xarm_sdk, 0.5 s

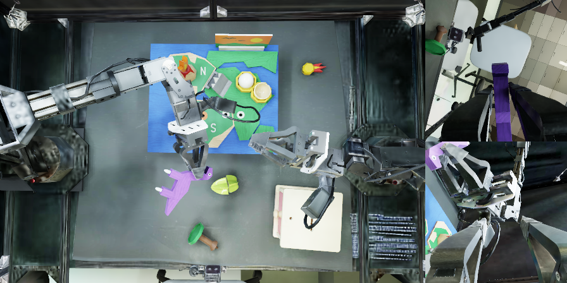R 34 -82 329, 14 99 -5, 20 2 98, 37. L -26 32 251, -90 -27 -33, -21 -38 90, 15. Camera 6 -14 861, 5 2 -100, 0 -100 -2
right.set_servo_cartesian([34.5, -82.2, 328.7, 93.2, -11.5, 171.2])
right.set_gripper_position(529)
left.set_servo_cartesian([-25.9, 31.6, 251.3, 109.9, 16.4, -67.4])
left.set_gripper_position(218)

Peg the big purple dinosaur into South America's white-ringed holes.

right.set_servo_cartesian([24.3, -59.4, 317.9, 89.2, -2.9, 172.4])
right.set_gripper_position(534)
left.set_servo_cartesian([41.4, 10.5, 286.1, 98.4, 8.9, -60.3])
left.set_gripper_position(0)
